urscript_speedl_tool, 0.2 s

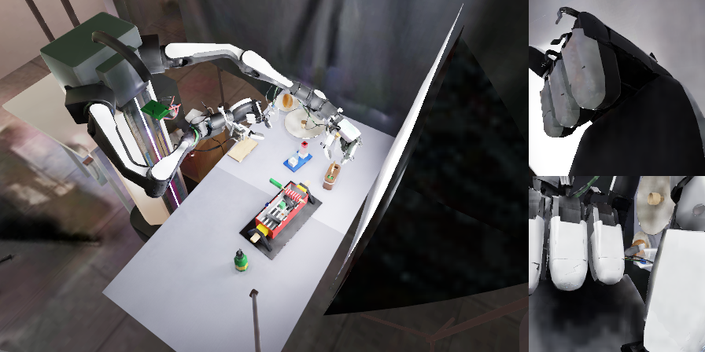R 4 949 848, 69 67 -27, -58 29 -77, 29, tips 33 97 72, 35 42 77, 22 74 4, 40 70 -7, 51 71 -24. L 275 1029 777, -40 26 -88, 91 -1 -42, 37, tips 35 -100 83, 36 -36 85, 20 -70 21, 33 -71 6, 48 -69 -7. Camera 1161, 0 83 56, 100 0 0

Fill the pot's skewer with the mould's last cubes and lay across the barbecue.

speedl(in_tool([0.000, 0.000, 0.000, 0.00, 0.00, 0.00]), a=5) # right
rq_move(161) # right
set_thumb([0.000, 0.000, 0.000]) # right
set_index([0.000, 0.000, 0.000]) # right
set_middle([0.000, 0.000, 0.000]) # right
set_ring([0.000, 0.000, 0.000]) # right
set_little([0.000, 0.000, 0.000]) # right
speedl(in_tool([-0.006, 0.003, 0.033, 0.00, 0.00, 0.01]), a=5) # left
rq_move(169) # left
set_thumb([0.000, 0.000, 0.000]) # left
set_index([0.000, 0.000, 0.000]) # left
set_middle([0.000, 0.000, 0.000]) # left
set_ring([0.000, 0.000, 0.000]) # left
set_little([0.000, 0.000, 0.000]) # left
